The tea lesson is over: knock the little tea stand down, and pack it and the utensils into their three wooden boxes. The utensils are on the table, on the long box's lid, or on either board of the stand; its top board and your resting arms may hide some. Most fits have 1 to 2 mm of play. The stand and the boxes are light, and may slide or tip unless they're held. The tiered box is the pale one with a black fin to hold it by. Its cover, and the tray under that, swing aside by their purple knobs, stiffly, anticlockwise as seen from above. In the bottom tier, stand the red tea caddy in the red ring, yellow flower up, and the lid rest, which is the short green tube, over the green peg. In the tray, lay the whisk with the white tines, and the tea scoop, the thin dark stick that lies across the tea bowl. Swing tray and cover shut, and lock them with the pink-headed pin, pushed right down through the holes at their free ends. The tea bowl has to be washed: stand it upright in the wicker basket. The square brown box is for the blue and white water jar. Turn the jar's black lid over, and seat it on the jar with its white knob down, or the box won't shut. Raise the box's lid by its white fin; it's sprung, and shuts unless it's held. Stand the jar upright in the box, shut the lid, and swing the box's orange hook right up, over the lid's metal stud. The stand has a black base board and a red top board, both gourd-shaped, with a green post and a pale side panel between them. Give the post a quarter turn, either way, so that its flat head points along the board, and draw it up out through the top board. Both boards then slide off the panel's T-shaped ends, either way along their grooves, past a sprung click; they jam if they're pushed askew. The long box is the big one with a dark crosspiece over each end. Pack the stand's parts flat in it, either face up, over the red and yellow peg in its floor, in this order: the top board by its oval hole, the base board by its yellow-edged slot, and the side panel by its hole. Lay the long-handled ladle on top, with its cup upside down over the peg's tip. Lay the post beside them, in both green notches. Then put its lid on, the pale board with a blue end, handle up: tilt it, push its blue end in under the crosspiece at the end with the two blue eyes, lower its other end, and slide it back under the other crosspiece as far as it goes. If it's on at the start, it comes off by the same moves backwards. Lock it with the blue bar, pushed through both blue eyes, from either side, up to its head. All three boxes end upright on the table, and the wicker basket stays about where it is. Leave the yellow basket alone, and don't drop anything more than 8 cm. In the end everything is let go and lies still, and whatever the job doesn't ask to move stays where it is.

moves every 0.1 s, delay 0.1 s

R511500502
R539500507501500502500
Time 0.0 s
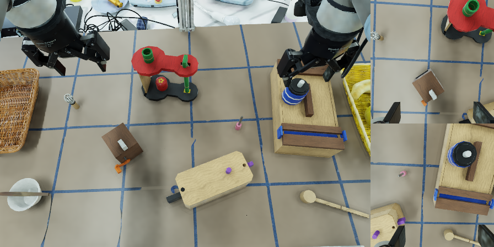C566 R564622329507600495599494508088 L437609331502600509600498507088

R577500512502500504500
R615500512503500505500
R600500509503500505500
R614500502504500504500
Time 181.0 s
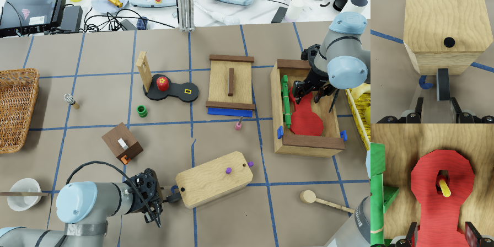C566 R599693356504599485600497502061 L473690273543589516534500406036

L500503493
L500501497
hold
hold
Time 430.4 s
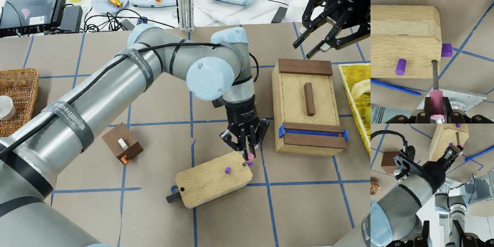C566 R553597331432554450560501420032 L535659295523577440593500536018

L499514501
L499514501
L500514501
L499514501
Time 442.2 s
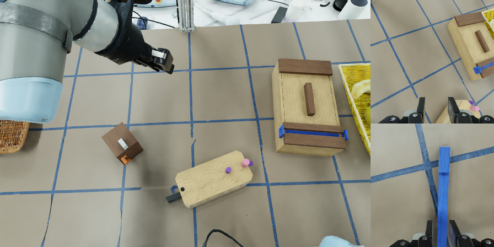C566 R518694222499600500520500598024 L483607331544587525584471454032

R500520501
R500519500
R500521500
R500522500
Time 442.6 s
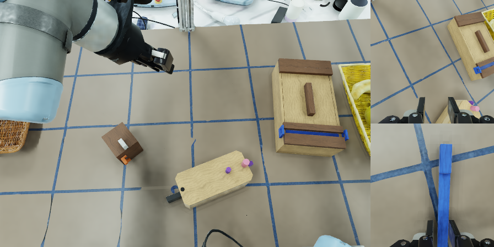C566 R518699223499600500520500598023 L483607331544587525584471454032

R499520500
R500515500
R500509500
R500504500500500500477
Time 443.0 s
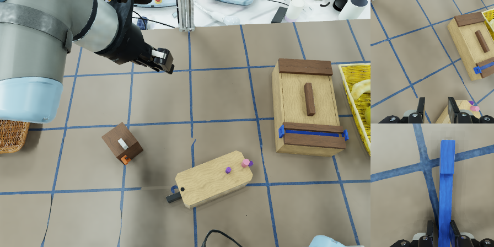C566 R518703222499600500520500598023 L483607331544587525584471454032

R500500501500500500477
R500499501500500500477
hold
R499499500501500500486
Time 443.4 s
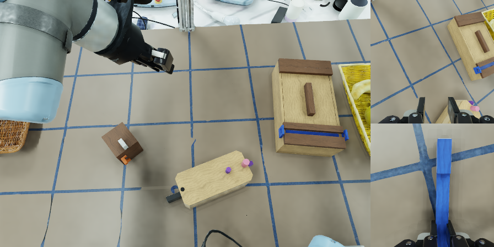C566 R518704222499600500520500598014 L483607331544587525584471454032

R499499500501500500486
R499489500501500500486
R499479500
R497464515506495504490
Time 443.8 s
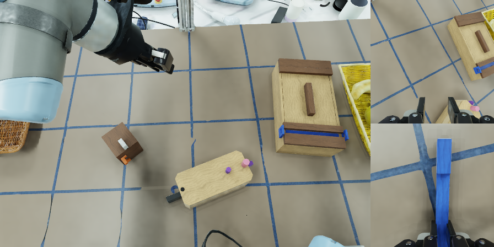C566 R518703222499600501520499598014 L483607331544587525584471454032

R495452530512491508490
R493443543517487512490
R492438552521485515490
R492435556523484516490
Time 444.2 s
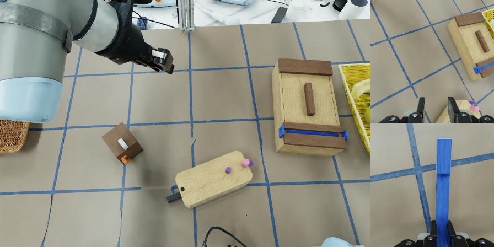C566 R517693228493599508514493599014 L483607331544587525584471454032

R492434558524483516490
R492433559525483516490
R492433559525482516490
R492432559525482516490
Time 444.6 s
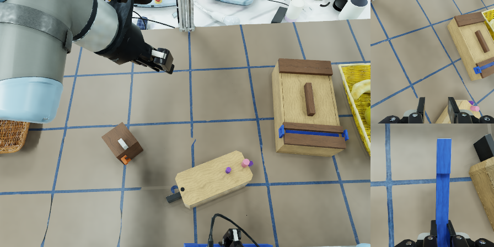C566 R515677242477594525503475597014 L483607331544587525584471454032

R492432559525482516490
R492432559525482516490
R492432559525483516490
R494448544519487512490
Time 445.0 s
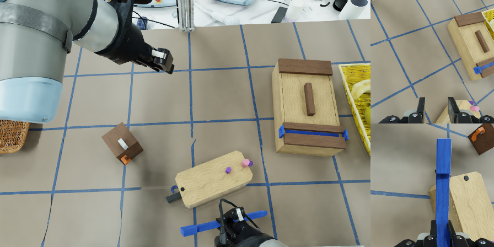C566 R512661256460583538494456590014 L483607331544587525584471454032

R496464530514491508490
R498479517508495505490
R499489508504497503490
R499494504
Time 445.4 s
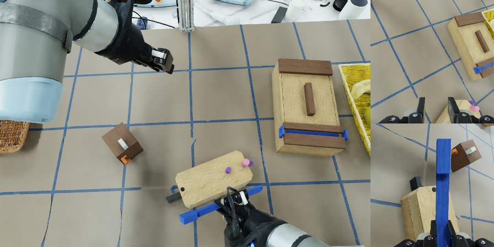C566 R511651265450574544490444582014 L483607331544587525584471454032

R500497502
hold
hold
hold
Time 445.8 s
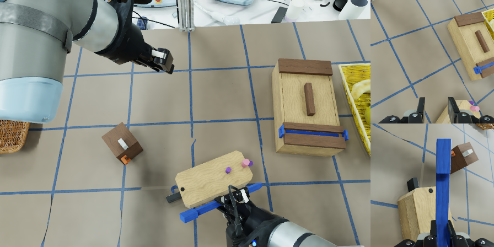C566 R511650266449573545490443582014 L483607331544587525584471454032

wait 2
R497496504501499501490
R490485519503497503490
R480468542505494507490
R472450570509490511490
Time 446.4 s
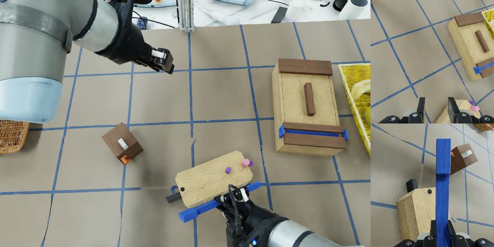C566 R511649267447572544490443581014 L483607331544587525584471454032

R470435598513487515490
R477446584512489512490
R483441602516487514490
R493440615519486514490
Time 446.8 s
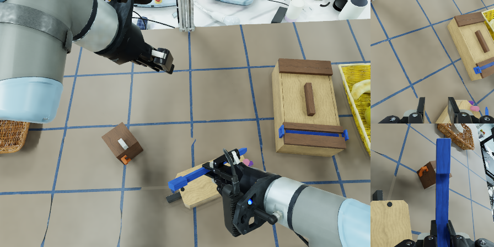C566 R504636286436563545489435575014 L483607331544587525584471454032

R497452594516489512490
R508452605520488512490
R519457607522488512490
R529461608524488512490
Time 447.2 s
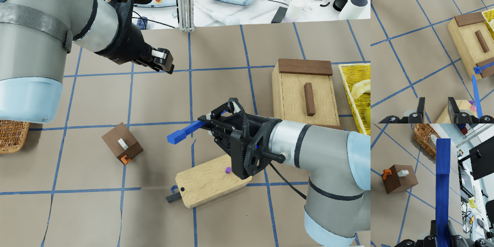C566 R502624310425548546490424564014 L483607331544587525584471454032

R535469599523489510490
R532478577519491508490
R524487551513494505490
R515493530508497503490
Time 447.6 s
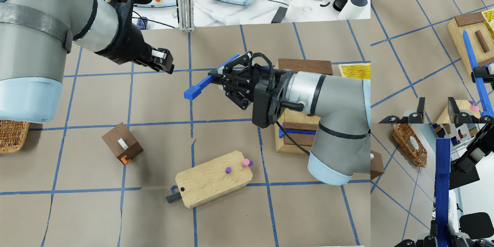C566 R509615334417533546492413548014 L483607331544587525584471454032

R508497515504498502490
R504499507
R502500504
R501500502
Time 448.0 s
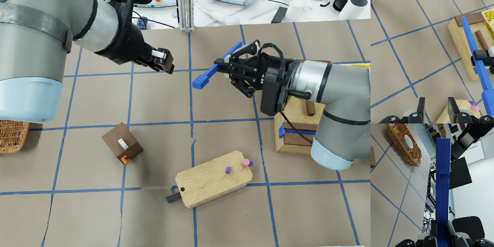C566 R512614339416529545493410544014 L483607331544587525584471454032

hold
R493505509
R476518527
R458532542
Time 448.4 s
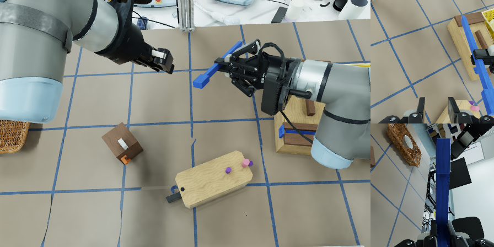C566 R511614340415529545493410543014 L483607331544587525584471454032

R452537545
R460531535
R472522523
R484513513
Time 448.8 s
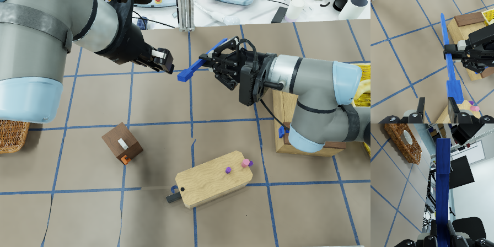C566 R502622349415529545493410543014 L483607331544587525584471454032

R492506506
R496503503
R498501502
R498501501
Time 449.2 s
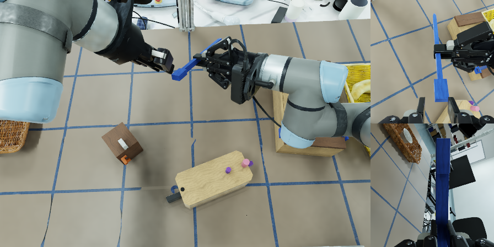C566 R499624351415529545493410543014 L483607331544587525584471454032

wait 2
L503500498502501504500
L509498495506503512500
L511496493508504516500
L510495494508504514500
L507496496506503510500
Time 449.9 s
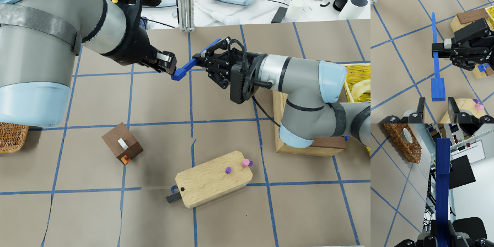C566 R499624351416529545493410543014 L484607330538589527585478452032

L504498498503502506500
L503499500502501503500
hold
hold
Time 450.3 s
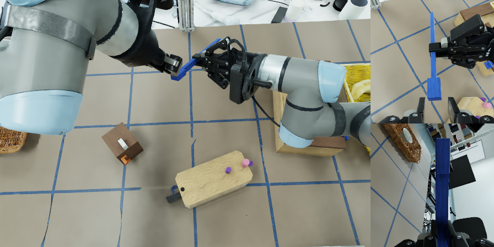C566 R499624351416529545493410543014 L485606329532590530585486450032

hold
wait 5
L501504501
L502509503
L502509503
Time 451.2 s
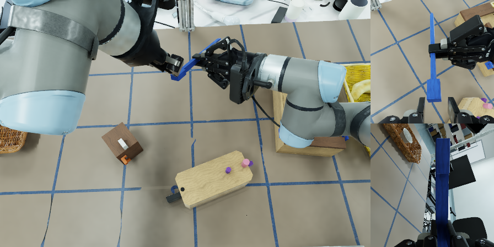C566 R499624351416529545493410543014 L486606330532590530585487449032

L502513503
L502513503
L502513503
L503513503
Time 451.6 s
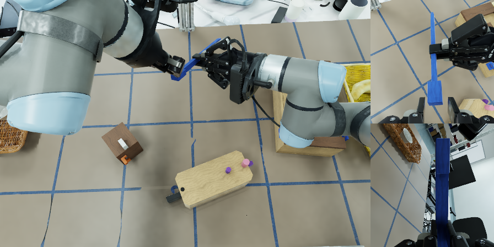C566 R499624351416529545493410543014 L486609331532590530585487449032

L503513503
L503512503
L503512503
L503511502
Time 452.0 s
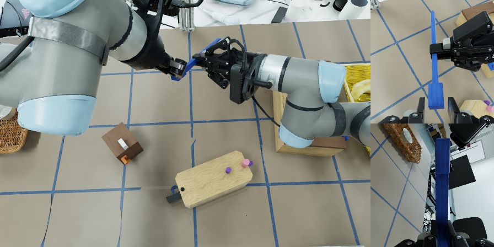C566 R499624351416529545493410543014 L487612332532590530585487449032

L503510502
L502508501
L502507501
L502507501
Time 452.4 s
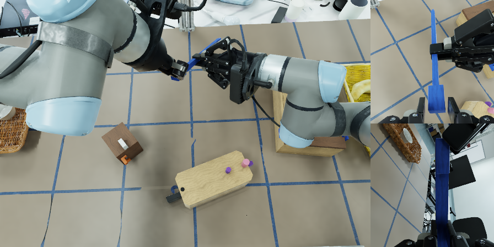C566 R499624351416529545493410543014 L488614332532590530585487449032

L502507501
L502507501
L501506501
L501506501
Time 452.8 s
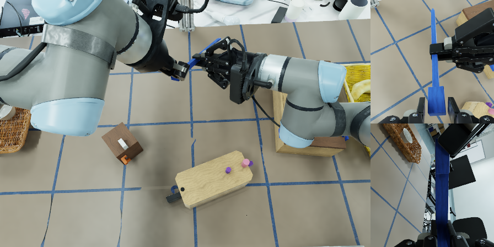C566 R499624351416529545493410543014 L488615333532590530585487449032

L501505501
L501505501
L501505500
L501505500
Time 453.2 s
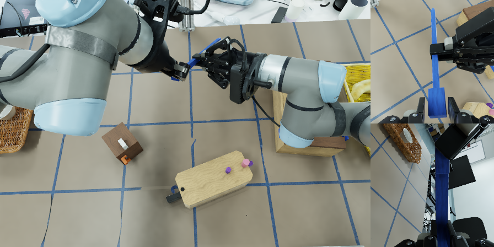C566 R499624351416529545493410543014 L488616333532590530585487449032

L501505500
L501505500
L501505501
L501505500
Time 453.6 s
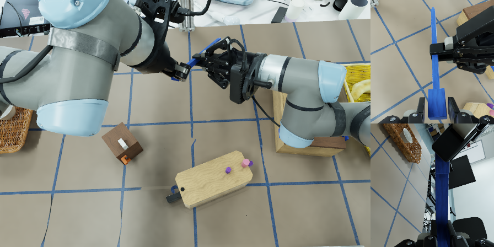C566 R499624351416529545493410543014 L489617333532590530585487449032

L501504500
L500503500
L500502499499499500468
L499500499499499500468
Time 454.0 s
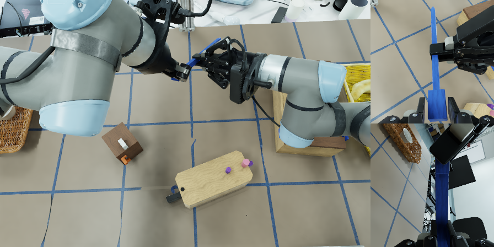C566 R499624351416529545493410543014 L489617333532590530585487449032

L499500499499500500468
hold
L500500499500500500477
L500500499500500500477
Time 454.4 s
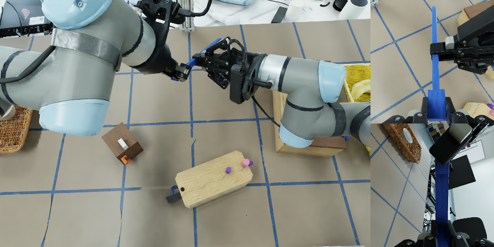C566 R499624351415529545493410543014 L489617333532590530585486450023

L500500499500500500477
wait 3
L500500499500500500517
L500500499500500500517
L500500499500500500517
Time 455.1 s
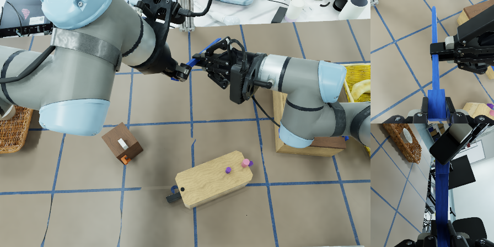C566 R499624351415529545493410543014 L489617333532590530585486450024

L500500499500500500517
L499500500500500500510
hold
L495489497
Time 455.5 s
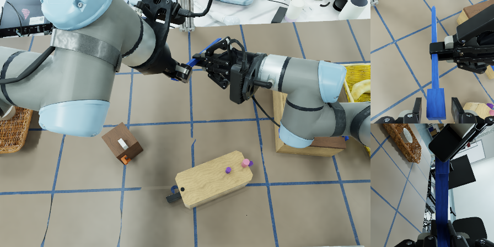C566 R499624352416529545493410543014 L489617333532590530585486450040

L491478493
L488467490
L485459488
L477452483494496496491
L469447478488492492491
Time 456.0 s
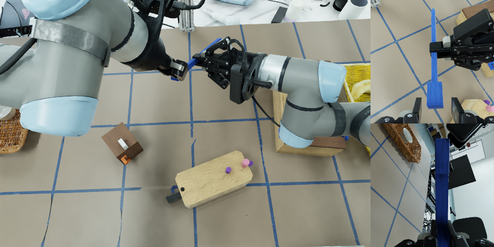C566 R499624352416529545493410543014 L487611331532590530585486450040

L474457482488492492491
L480469486491493493490
L488482492494496496500
L494490496497498498500
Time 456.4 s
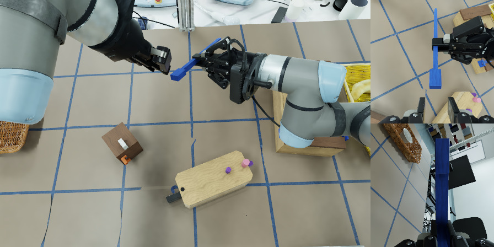C566 R499624351416529545493410543014 L481601326536590524587477456031

L497495499
L498497500
L499498501
L499499501
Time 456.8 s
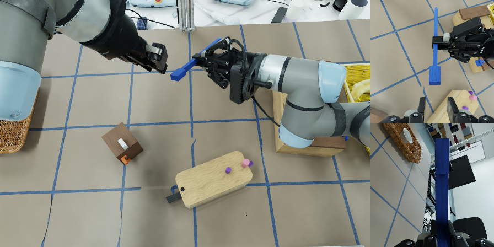C566 R499624351416529545493410543014 L480599325536590522587475458030

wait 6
L500504499498499498500
L500516494490495494500
L499531487479489487500
L499546479465482480500
L500553474453474472500
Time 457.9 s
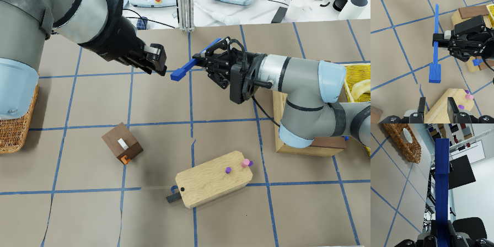C566 R499624351416529545493410543014 L479602324540590517587468463030

L500552473444466466500
L500544477437460462500
L497532486434455459500
L494519498435454459500
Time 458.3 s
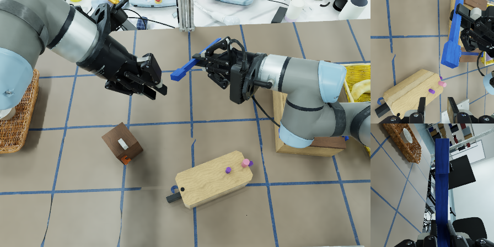C566 R499624351416529545493410543014 L479614318562578493579438505030

L490509510440455462500
L487503517449460467500
L487500518461469475500
L490500514474479484500
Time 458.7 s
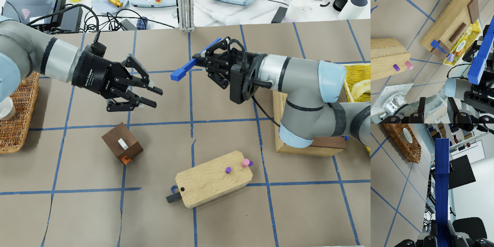C566 R499624351416529545493410543014 L478617318587548489544435562030

L494501509484488491500
L497501505492494495500
L499502502496497498500
hold
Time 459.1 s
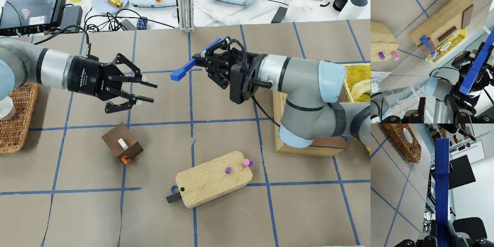C566 R499624351416529545493410543014 L476617321592537494528443577030

hold
hold
hold
hold
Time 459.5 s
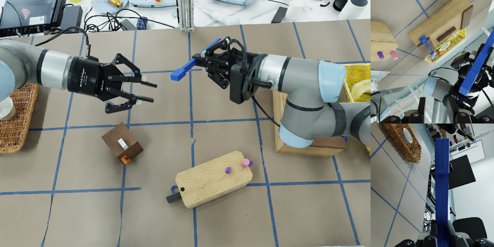C566 R499624351416529545493410543014 L476617321593537494527443578030

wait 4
R499504496497501501490
R496513484488503505490
R493525468475505510490
R489536452463507514490
